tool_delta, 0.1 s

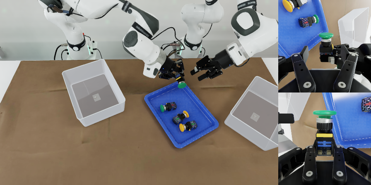R 213 705 593, 70 71 8, -71 70 -8, 32. L 273 651 548, -70 71 -7, -70 -71 -8, 66. Camera 874, 2 82 57, 100 -2 0

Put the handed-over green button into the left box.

R500500500500500500469 L498500531500500500501
